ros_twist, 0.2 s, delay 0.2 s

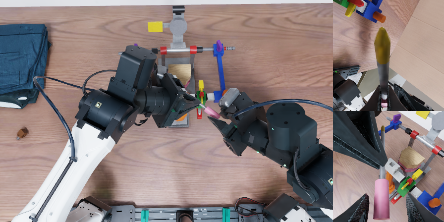R 223 -59 305, 60 61 -51, 74 -66 9, 36. L 251 -10 303, 16 -83 -54, 49 -40 77, 5. Camera 22 55 891, 33 0 -94, -1 -100 0

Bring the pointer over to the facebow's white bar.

right_twist: {linear: {x: 0.002, y: 0.005, z: 0.003}, angular: {x: -0.01, y: -0.01, z: 0.00}}
right_gripper: {position: 0.036}
left_twist: {linear: {x: 0.000, y: 0.000, z: 0.000}, angular: {x: 0.00, y: 0.00, z: 0.00}}
left_gripper: {position: 0.000}
